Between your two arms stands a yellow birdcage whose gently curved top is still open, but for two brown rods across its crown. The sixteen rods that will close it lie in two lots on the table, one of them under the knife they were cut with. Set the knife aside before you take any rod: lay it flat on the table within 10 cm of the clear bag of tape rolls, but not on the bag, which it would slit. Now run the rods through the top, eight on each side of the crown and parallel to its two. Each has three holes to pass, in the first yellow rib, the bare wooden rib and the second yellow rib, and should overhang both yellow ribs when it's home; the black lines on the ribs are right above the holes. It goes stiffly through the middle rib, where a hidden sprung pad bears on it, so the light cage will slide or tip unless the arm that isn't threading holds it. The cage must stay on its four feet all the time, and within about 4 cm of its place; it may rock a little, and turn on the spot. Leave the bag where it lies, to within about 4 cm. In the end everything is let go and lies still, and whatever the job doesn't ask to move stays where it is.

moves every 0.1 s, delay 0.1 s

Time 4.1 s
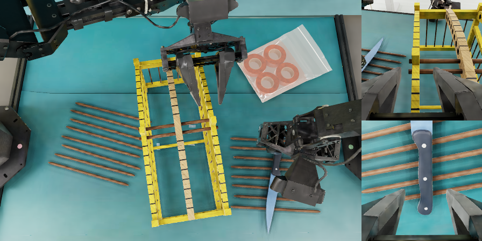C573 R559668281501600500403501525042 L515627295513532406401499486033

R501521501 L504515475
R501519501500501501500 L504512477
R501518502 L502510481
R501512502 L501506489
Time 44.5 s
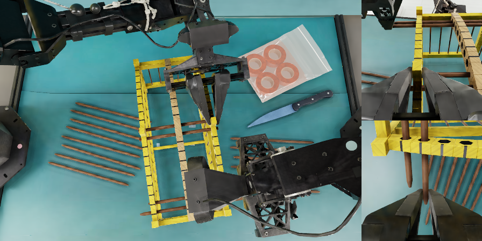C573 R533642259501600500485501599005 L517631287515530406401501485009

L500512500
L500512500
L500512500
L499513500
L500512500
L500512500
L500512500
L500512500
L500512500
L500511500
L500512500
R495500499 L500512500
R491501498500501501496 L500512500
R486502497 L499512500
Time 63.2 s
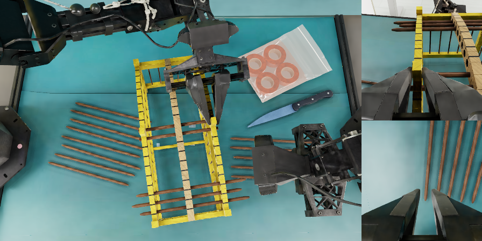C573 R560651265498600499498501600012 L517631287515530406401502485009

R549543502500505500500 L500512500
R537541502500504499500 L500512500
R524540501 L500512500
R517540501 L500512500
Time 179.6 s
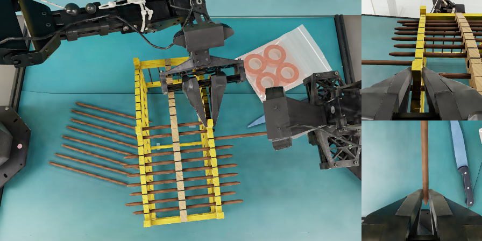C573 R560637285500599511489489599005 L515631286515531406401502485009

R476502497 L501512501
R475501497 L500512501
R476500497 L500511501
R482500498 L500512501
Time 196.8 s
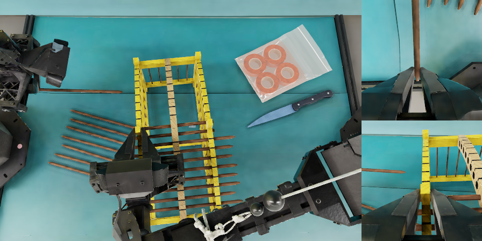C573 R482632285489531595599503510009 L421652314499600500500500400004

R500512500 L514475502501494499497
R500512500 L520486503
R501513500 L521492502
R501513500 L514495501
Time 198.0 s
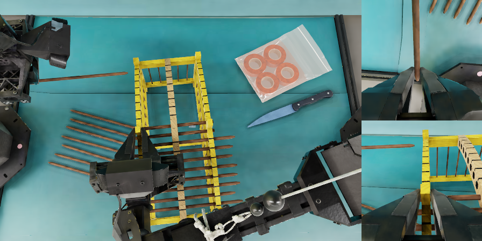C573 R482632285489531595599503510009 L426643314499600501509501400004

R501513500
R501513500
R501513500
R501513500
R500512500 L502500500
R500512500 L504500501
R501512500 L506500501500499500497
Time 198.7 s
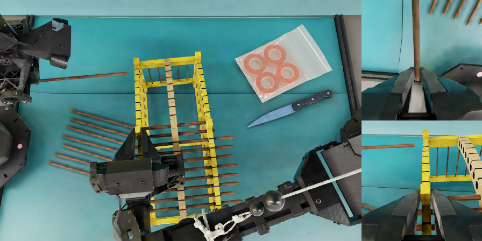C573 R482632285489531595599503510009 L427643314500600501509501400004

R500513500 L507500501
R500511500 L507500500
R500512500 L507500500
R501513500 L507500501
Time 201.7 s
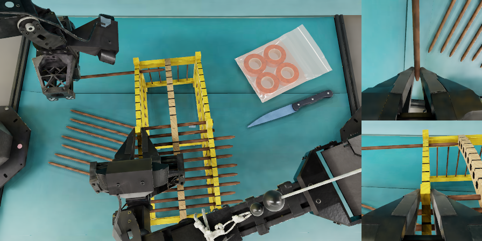C573 R482632285489531595599503510009 L446643316499600501510501401004

R500512500 L508500501
R501513500 L508500500
R501513500 L505500500
R500512500 L503500500
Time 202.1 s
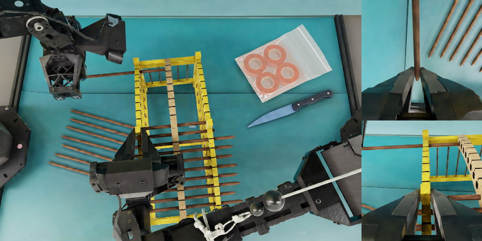C573 R482632285489531595599503510009 L449643316499600501510501400004

R500512500 L502500499
R501513500
R501513500
R501513500 L502499499
R500512500
R500512500
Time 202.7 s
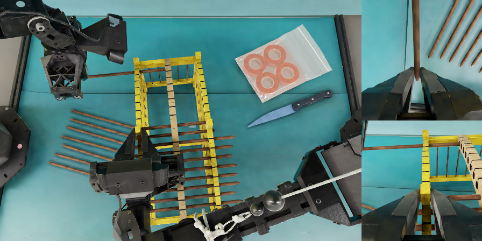C573 R482632285489531595599503510009 L449643316499600501510501401004

R501513500
R501513500
R500511500
R500512500
R501513500
R501513500 L507500501
R500512499 L513500501500500501497
R500512500 L520500502
R501513500 L523500501
R501513500 L523501502
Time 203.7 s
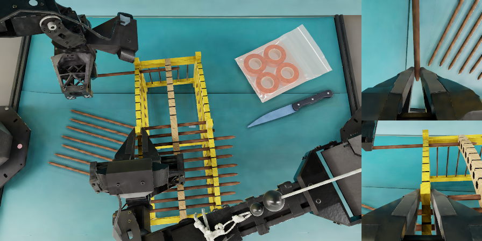C573 R482632285489531595599503510009 L455643317499600501510502401005

R500512500 L522501502
R500511499 L518501501
R500512499 L512501501
R500513500 L508501501
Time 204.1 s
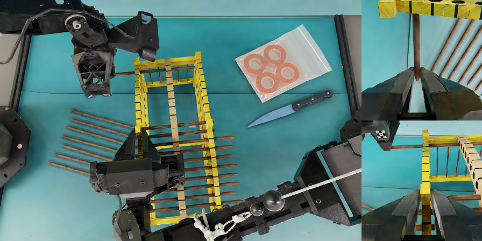C573 R482632285489531595599503510009 L463643318499600501510502401005

R501513500 L508500501
R501513500 L506500501
R500512500 L505500500
R500512500
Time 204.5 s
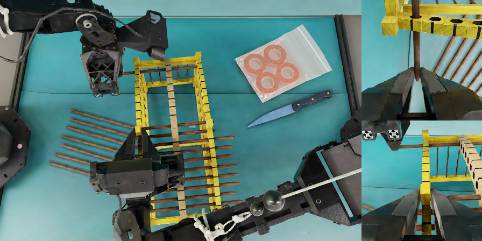C573 R482632285490531595599503510009 L466643318499600502510502401004

R500512499
R500513500
R500512500
R501513499 L498500500
R500513500
R500513500
R501513500
R500512500
R500512500
R500513500
R500513500
R500513500
R501513500 L504500501
R500512500 L507500501
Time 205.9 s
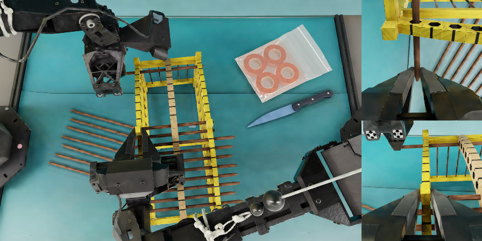C573 R482632285490531595599503510009 L467643318499600501510501401004

R500512500 L513500502
R500513500 L518500503
R500512500 L517501502
R500511500 L515500502
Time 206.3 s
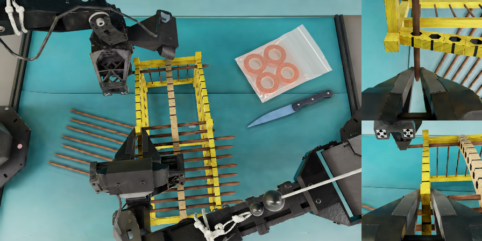C573 R482632285490531595599503510009 L470643318498600501510501401004

R500513500 L510500501
R500513499 L507500501
R500512500 L503501500500500499514
R501513500 L503500500500500499508
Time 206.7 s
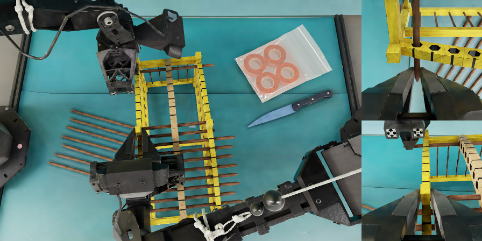C573 R482632285490531595599503510009 L472643319498600501510501401005

R500512500 L503500500500500499505
R500512500
R500512500 L495494500
R500511500 L487489499
R500512500 L465491496
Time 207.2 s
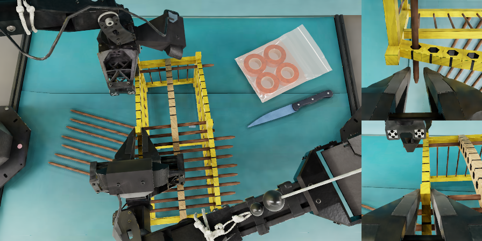C573 R482632285490531595599503510009 L472643318498600501510501401013

R501513500 L444496494
R500513500 L436516490500509499500
R500513499 L435535488501519499500
R500512499 L440547484501523499504
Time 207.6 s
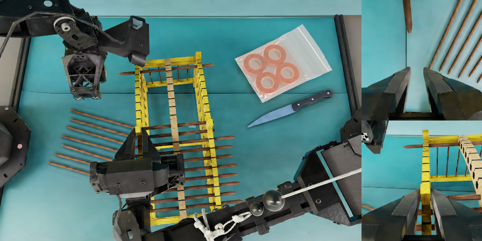C573 R482632285490531595599503510009 L456645315499600501502501400013

R500513500 L444550484500523499500
R501513500 L457547488500517499500
R500512500 L468543492500512500500
R500512500 L479541494499505500500
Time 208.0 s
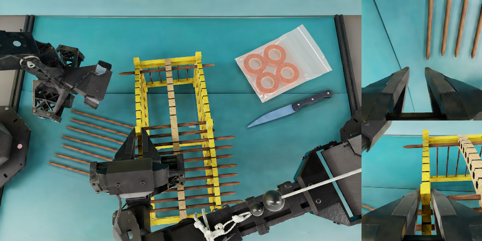C573 R482632285490531595599503510009 L440660311501600502474502403015

R500512500 L485540496
R500512500 L489534498
R500513500 L490527498
R500513500 L491517497
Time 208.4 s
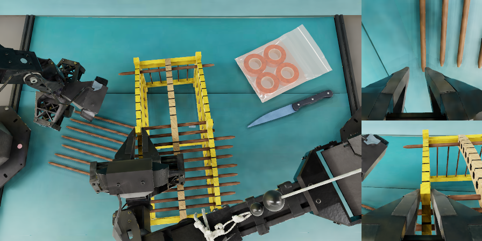C573 R482632285490531595599503510009 L437671310503600502471503404015

R500512500 L492510497
R500512499 L491507497499499503500
R500513500 L491506497499500503500
R500512500 L491506497499500503500
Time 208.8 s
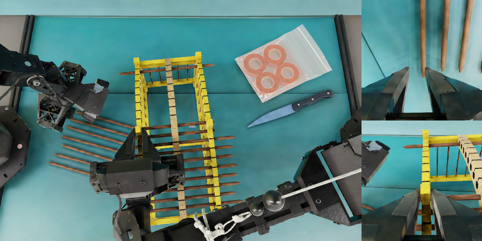C573 R482632285490531595599503510009 L437673310504600502471503404015

R500512500 L492505497
R500511500 L494504498
R500513500 L496502499
R500513500 L498501499
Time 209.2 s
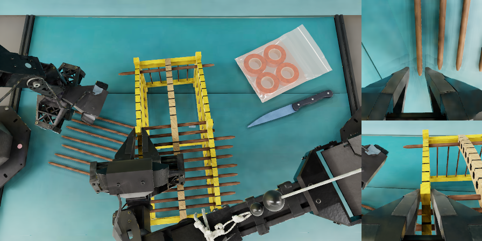C573 R482632285490531595599503510009 L435674310502600501471502404015

R500512500
R500512499
R501513500
R500513500
R500512500
R500513499 L501504501
R501513500 L501508500499499501500
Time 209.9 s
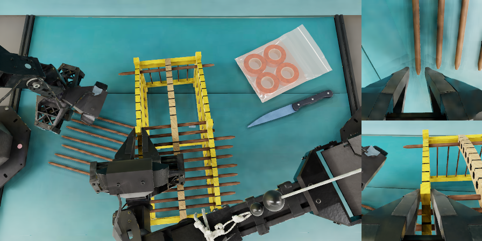C573 R482632285490531595599503510009 L435675309501600501471501404015

R500512500 L502507500
R500512500 L501505500
R500513500 L502503501500500500500
R500513500 L501503500
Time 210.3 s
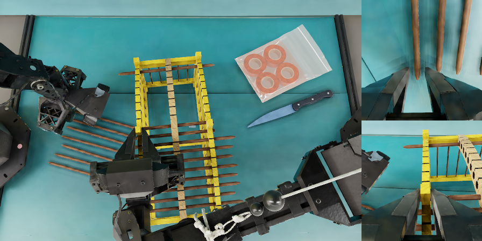C573 R482632285490531595599503510009 L435677309500600500471500404015

R500512500 L502501501
R500512499
R500512500
R501513500
R500512500
R500512500 L501500500500500500485
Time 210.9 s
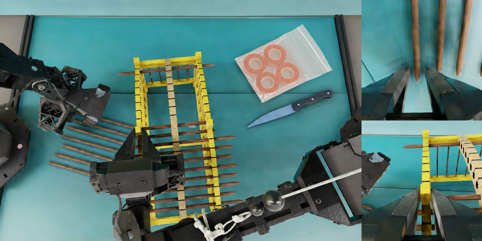C573 R482632285490531595599503510009 L435678309499600500471500404015

R500513500 L501500500500500500485
R500512500 L501499501500500500495
R500512500
R500512500
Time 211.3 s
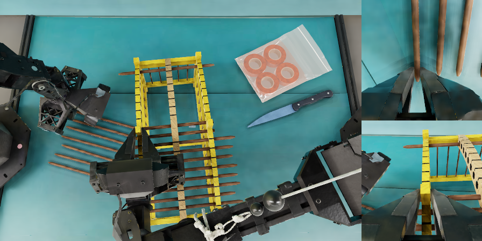C573 R482632285490531595599503510009 L435678309499600500472500404005

R500512500
R500512499
R501512500
R500512500 L493495502
R501513500 L486491505
R500513500 L482476504
R500512500 L480465502
R500512500 L480449498500490500497
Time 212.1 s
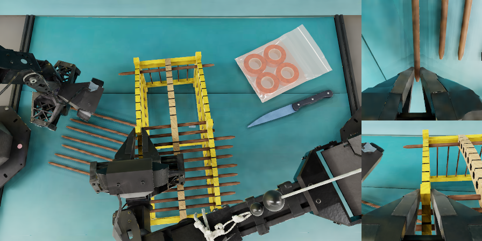C573 R482632285490531595599503510009 L431673311499600500472500404004

R500513500 L479438496500480500497
R500513500 L481435496500474500497
R500512500 L483438497500474500497
R500512500 L496454500500481500497
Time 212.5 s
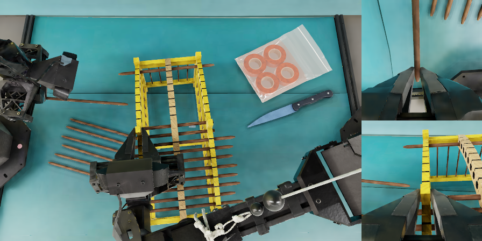C573 R482632285490531595599503510009 L424653309499600500496500400004

R501511500 L508468502500488499497
R500511500 L516482504501495499497
R501513500 L518490504
R501513500 L513496502
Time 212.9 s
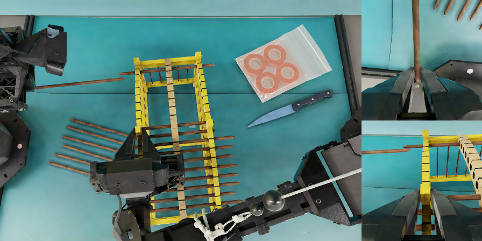C573 R482632285490531595599503510009 L426642310499600500511500401005

R500512500 L507498501
R500512500 L504498501
R500512500 L503498501
R500512500 L503498501
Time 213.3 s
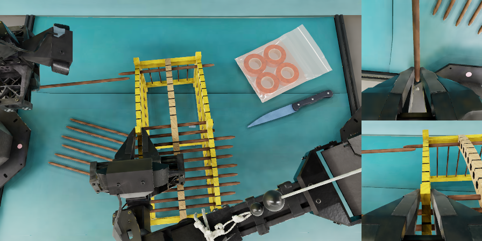C573 R482632285490531595599503510009 L428642310499600500511500401005

R500512500 L503499501
R500512500 L502499501
R501513500
R501513500
R500512499
R500512500
R500512500
R500512500
R500513499 L502500500
R500512500 L504500500500501500497
R500511500 L505500500
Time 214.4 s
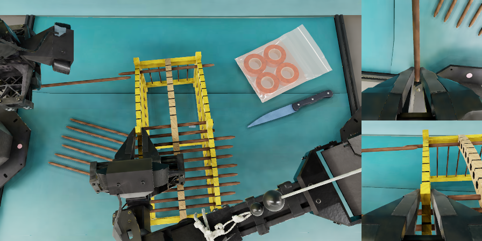C573 R482632285490531595599503510009 L429641311499600501510501401005

R500512500 L506500500
R500512499 L506500501
R501513500 L506501500
R500513500 L506500500
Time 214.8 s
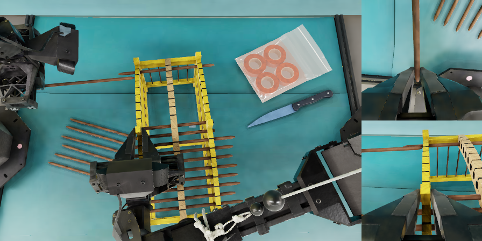C573 R482632285490531595599503510009 L431641311499600501509501400005

R501513500 L506500500
R500512500 L506500500
R500512500 L506500500
R500512499 L504501500
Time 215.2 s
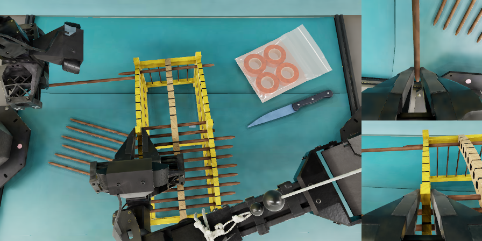C573 R482632285490531595599503510009 L433641311499600501509501400005

R500512500
R501513500
R500512500
R500512500
R500512500
R500512500
R501513500
R500513500
R500512500
R500512499
R500512500
R500512500
R501513500
R500513500 L506500501
R500512499 L513499501
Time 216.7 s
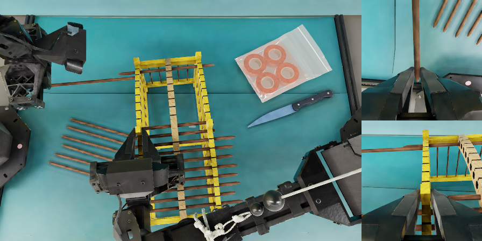C573 R482632285490531595599503510009 L434642311499600501510501400005

R501512500 L520500501
R500513500 L524499501
R500512499 L525500502
R500512500 L525500501
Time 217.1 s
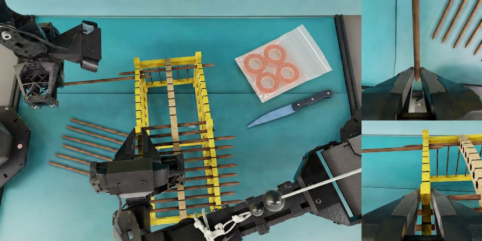C573 R482632285490531595599503510009 L441641312499600500510500401005

R500512500 L519499501
R501513500 L514499501
R500512500 L510500501
R500511500 L510500501
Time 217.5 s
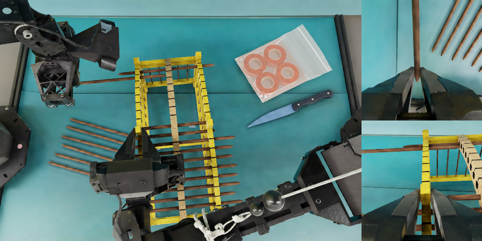C573 R482632285490531595599503510009 L447642312499600500510500400005

R500512500 L508500500
R500513500 L507500500
R500513500 L504499500
R500513499 L503499500
